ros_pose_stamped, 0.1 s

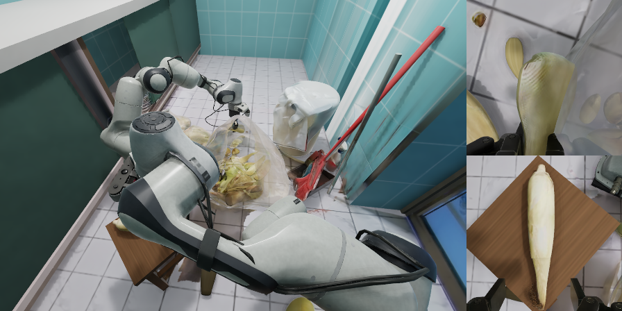R -180 -64 450, -11 23 -97, 89 45 0, 70. L 598 127 127, -8 -2 -100, -73 -68 7, 21. Camera -287 -389 983, 58 34 -74, 51 -86 0
right_pose: {position: {x: -0.1804, y: -0.0644, z: 0.4497}, orientation: {x: -0.520, y: -0.844, z: -0.070, w: 0.111}}
right_gripper: {position: 0.0697}
left_pose: {position: {x: 0.5977, y: 0.1273, z: 0.1273}, orientation: {x: 0.917, y: -0.397, z: -0.035, w: 0.025}}
left_gripper: {position: 0.0211}

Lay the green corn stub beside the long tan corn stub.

right_pose: {position: {x: -0.1804, y: -0.0644, z: 0.4497}, orientation: {x: -0.520, y: -0.844, z: -0.069, w: 0.111}}
right_gripper: {position: 0.0695}
left_pose: {position: {x: 0.6198, y: 0.2162, z: 0.1441}, orientation: {x: 0.944, y: -0.323, z: -0.051, w: 0.037}}
left_gripper: {position: 0.0001}
